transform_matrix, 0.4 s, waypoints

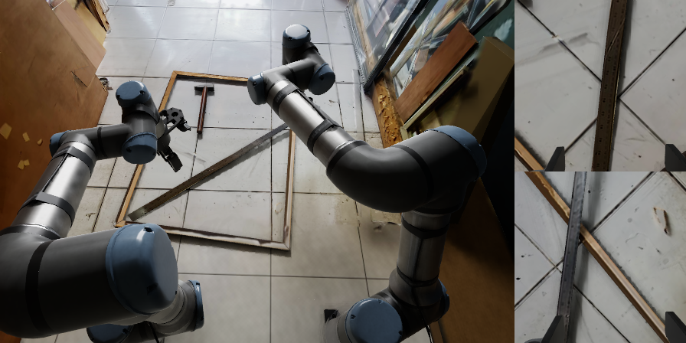R 679 -140 212, 8 -8 -99, -67 -74 1, 88. L 468 260 182, 6 -6 -100, -70 -71 0, 87. Camera -108 -19 1023, 55 0 -84, 2 -100 2
right matrix: 0.738 -0.669 0.081 0.679 -0.665 -0.743 -0.080 -0.140 0.114 0.005 -0.993 0.212; gripper: 0.088
left matrix: 0.707 -0.704 0.060 0.468 -0.702 -0.710 -0.062 0.260 0.086 0.002 -0.996 0.182; gripper: 0.087

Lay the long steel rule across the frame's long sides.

right matrix: 0.620 -0.784 0.015 0.746 -0.784 -0.620 -0.023 -0.093 0.028 0.003 -1.000 0.133
left matrix: 0.618 -0.786 0.019 0.482 -0.786 -0.618 -0.016 0.243 0.024 -0.005 -1.000 0.126
